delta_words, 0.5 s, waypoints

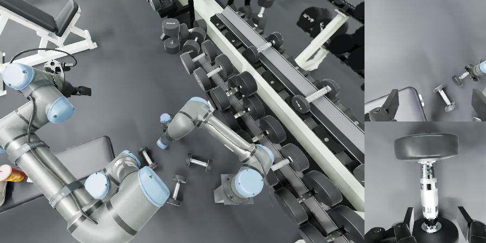R -125 1443 627, 0 100 -1, 58 0 -81, 56. L -465 653 485, 0 89 46, 100 -2 5, 87. Camera 1574, 0 88 47, 100 0 0

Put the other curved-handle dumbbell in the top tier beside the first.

R left 6 down 97 away 3 ccw 2 close 1 L open 1
